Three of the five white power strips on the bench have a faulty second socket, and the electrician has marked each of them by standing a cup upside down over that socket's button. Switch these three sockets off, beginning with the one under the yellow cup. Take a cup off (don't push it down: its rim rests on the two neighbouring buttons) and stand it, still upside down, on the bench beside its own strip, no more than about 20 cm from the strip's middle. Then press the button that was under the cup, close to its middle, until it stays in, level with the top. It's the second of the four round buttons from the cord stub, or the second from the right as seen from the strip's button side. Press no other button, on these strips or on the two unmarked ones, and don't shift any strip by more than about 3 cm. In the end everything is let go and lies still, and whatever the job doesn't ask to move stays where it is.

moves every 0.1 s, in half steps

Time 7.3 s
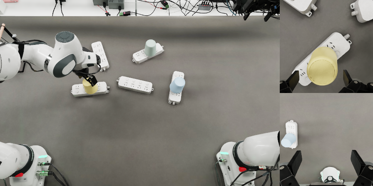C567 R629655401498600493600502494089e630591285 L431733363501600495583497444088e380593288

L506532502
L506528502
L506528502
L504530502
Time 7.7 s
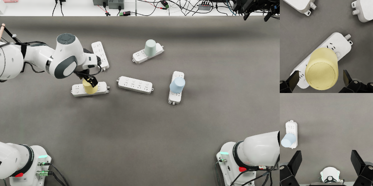C567 R629655401498600493600502494089e630591285 L431735363501600495583497444088e381594290

L504530502
L504526502
L504520502
L506516502
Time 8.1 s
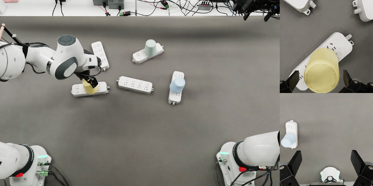C567 R629655401498600493600502494089e630591285 L431738363501600495583497444088e382594291

L506512502
L506512502
L504508502
L504504504
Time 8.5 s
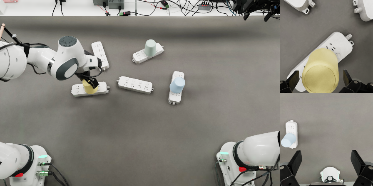C567 R629655401498600493600502494089e630591285 L431739363500600494583496444088e382595292

L502500506
L502498506
L502498504
hold
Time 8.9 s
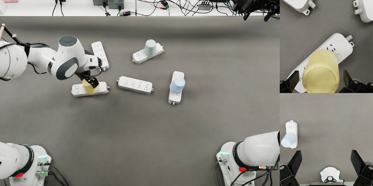C567 R629655401498600493600502494089e630591285 L432739364501600494583496444088e382595293

hold
hold
hold
L500498498498500500460
L500498498498500500460
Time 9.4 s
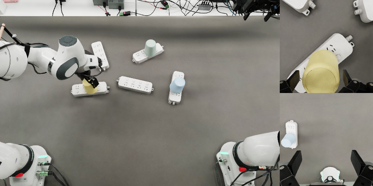C567 R629655401498600493600502494089e630591285 L432739364501600494583496444087e382595293

L500496498498500500460
L500496498498500500460
L500494498500500500460
L500494498500500500460
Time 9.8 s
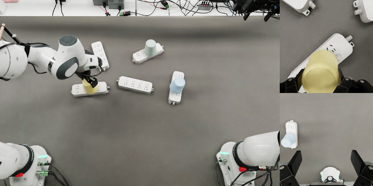C567 R629655401498600493600502494089e630591285 L432739364501600494583496444069e382595293

L500482498500500500460
L500472496
L500456482
L498444468
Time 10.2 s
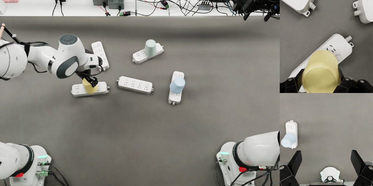C567 R629655401498600493600502494089e630591285 L432737364500600494583496444069e382595292

L499446438
L499452410504500500490
L497466414
L492476402506498498490
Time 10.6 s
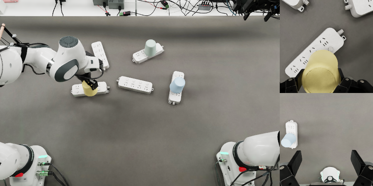C567 R629655401498600493600502494089e630591285 L434733356499600495582498443069e381592284

L490484398508496496490
L489488416508496496490
L487504414508496496490
L489516420508496496490
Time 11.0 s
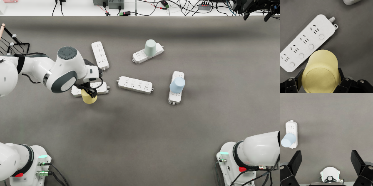C567 R629655401498600493600502494089e630591285 L434733345498600497582500443069e379590277

L489520432508496496490
L489530450506496496490
L489532466506498496490
L490532478504498496490
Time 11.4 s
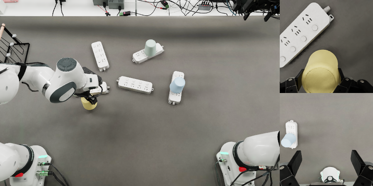C567 R629655401498600493600502494089e630591285 L433738338499600498582500443069e380590275

L492530484
L494530490
L496528492
L496528494
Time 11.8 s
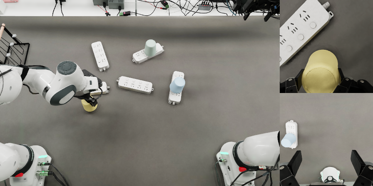C567 R629655401498600493600502494089e630591285 L433742337499600498582500443069e381590278

L494526496
L494522496
L494520498
L492518498
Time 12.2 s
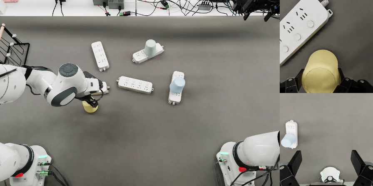C567 R629655401498600493600502494089e630591285 L433745337499600498582500443069e382591281

L492512500
L492508500
L490504502
L490502502
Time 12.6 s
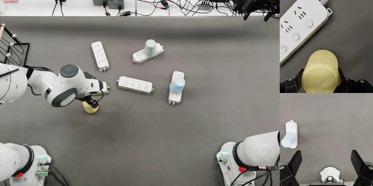C567 R629655401498600493600502494089e630591285 L434746336499600498582500443069e382592282

L490502502
L490502502
L490502502
L490502500
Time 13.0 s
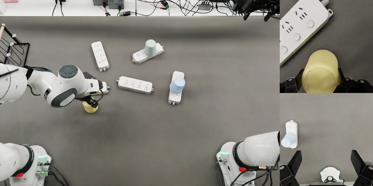C567 R629655401498600493600502494089e630591285 L433746337500600499583500444069e382592282

L492500500
L496498498
hold
L502496498
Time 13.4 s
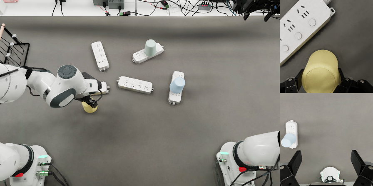C567 R629655401498600493600502494089e630591285 L432747337500600499583500444069e382592282

L502496498
L502496498
L500496500
L500496500
L498496502
L498496502
L498496502
L500496500
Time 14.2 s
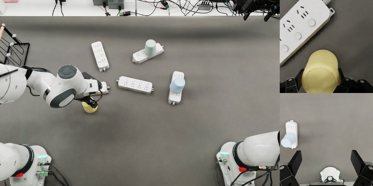C567 R629655401498600493600502494089e630591285 L432746337500600499583500444069e382592282

hold
hold
hold
hold
hold
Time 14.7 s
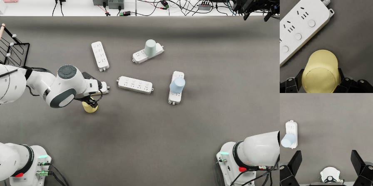C567 R629655401498600493600502494089e630591285 L433746337500600500583500444069e382591281

L498500498500500500520
L498498498500500500520
L498496500500500500520
L500496500500500500513
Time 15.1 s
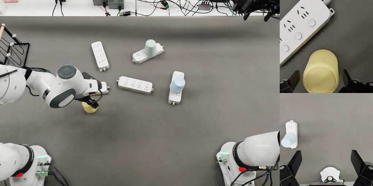C567 R629655401498600493600502494089e630591285 L432746337500600500583500444087e382591281

L504484506
L508472510
L514452520
L522434530
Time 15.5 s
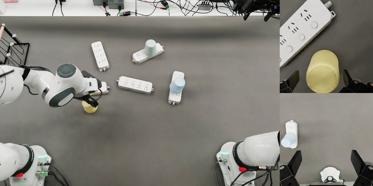C567 R629655401498600493600502494089e630591285 L432744338500600501583501444088e381591279

L521444558
L515460578
L511484572
L503514578494502498500
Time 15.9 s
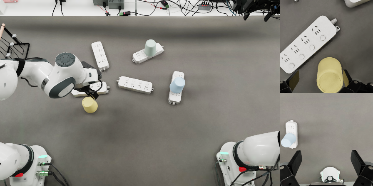C567 R629655401498600493600502494089e630591285 L433735346499600503583502445088e379590276

L501536576492502500500
L503550574492504500500
L507550558492504500500
L511554546492504500500
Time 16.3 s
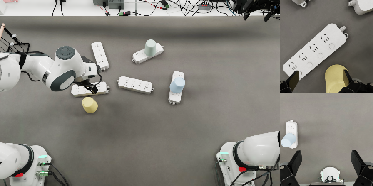C567 R629655401498600493600502494089e630591285 L432737355499600502584502446088e380592283

L513556538494504498500
L513554534496506498500
L512550532
L510546530
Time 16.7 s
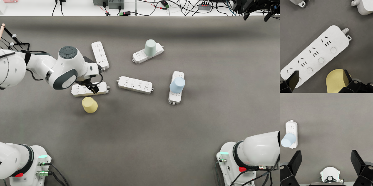C567 R629655401498600493600502494089e630591285 L432741357499600501584501445088e382593289

L510544526
L510542524
L510542522
L510542520
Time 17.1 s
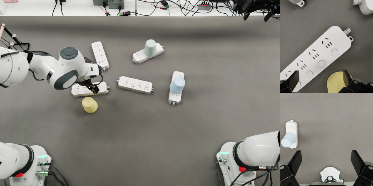C567 R629655401498600493600502494089e630591285 L432744358499600501583501444088e382595291

L512538520
L512532518
L512528518
L512524518
